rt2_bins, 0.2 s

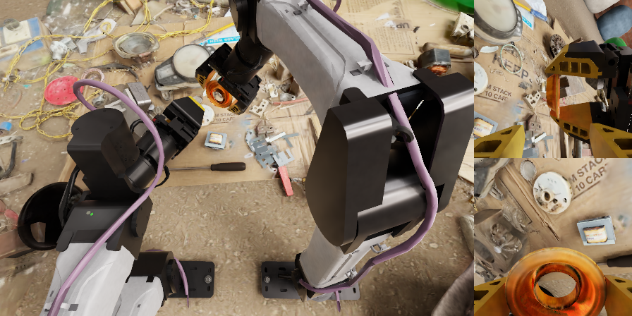R 360 39 160, 7 47 -88, -49 -75 -44, 64. L 290 89 196, 86 -39 -32, 4 -57 82, 46. Camera 38 -9 573, 39 2 -92, 1 -100 -2

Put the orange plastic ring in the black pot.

0 127 133 129 128 128 129 99 131 127 125 127 128 129 132
